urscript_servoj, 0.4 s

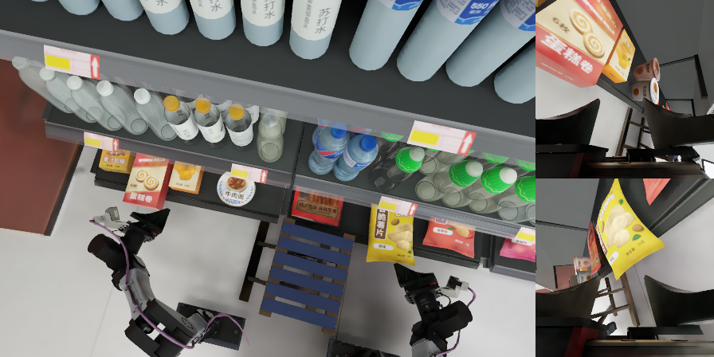R joints -37 75 25 7 -45 31, 294 -303 91, 83 26 -49, -29 -54 -79, 87. L joints 61 93 45 7 58 -21, 295 476 128, 94 -5 -35, 27 -56 79, 87. Camera 218 113 1262, 23 5 -97, 22 -97 0
servoj([-0.6386, 1.3135, 0.4403, 0.1152, -0.7814, 0.5359]) # right
rq_move(0) # right
servoj([1.0726, 1.6255, 0.7935, 0.1243, 1.0048, -0.3747]) # left
rq_move(0) # left

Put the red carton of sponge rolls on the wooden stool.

servoj([-0.6985, 1.5323, 0.2610, 0.6230, -0.9143, 0.8335]) # right
servoj([1.1916, 1.9120, 0.7221, 0.6652, 1.1715, -0.8040]) # left
